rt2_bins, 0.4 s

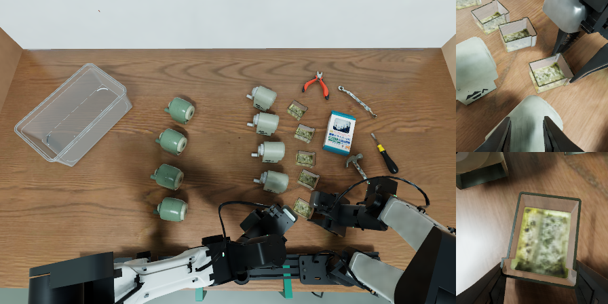R 153 -208 21, 17 62 -76, 95 -32 -5, 47. L 130 -88 104, 52 -60 -61, -75 -66 1, 24. Camera 57 31 795, 35 1 -94, 0 -100 -1

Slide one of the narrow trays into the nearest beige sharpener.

0 129 127 137 126 121 130 156 128 128 128 128 127 129 187
